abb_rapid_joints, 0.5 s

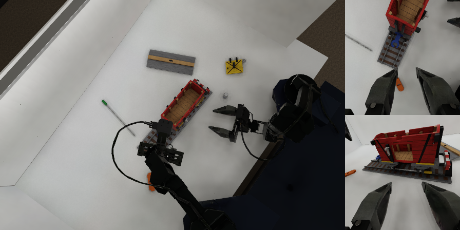R joints 85 40 62 63 -77 21, 193 -43 62, 89 35 -30, 31 -94 -18, 66. L joints -14 -6 43 -18 48 65, 273 180 155, 5 -26 -97, -93 -38 5, 40. Camera 177 251 1280, 13 -17 -98, -80 -60 0
T_ROB_R: MoveAbsJ [85.4,40.3,61.8,62.7,-77.5,21.2], vmax, fine, tool0;
T_ROB_R: g_MoveTo 65.5;
T_ROB_L: MoveAbsJ [-13.7,-6.2,42.7,-18.2,48.3,65.1], vmax, fine, tool0;
T_ROB_L: g_MoveTo 39.8;

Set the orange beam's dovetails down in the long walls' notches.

T_ROB_R: g_MoveTo 65.2;
T_ROB_L: MoveAbsJ [-5.4,-4.9,48.1,-13.0,44.4,62.5], vmax, fine, tool0;
T_ROB_L: g_MoveTo 40.2;
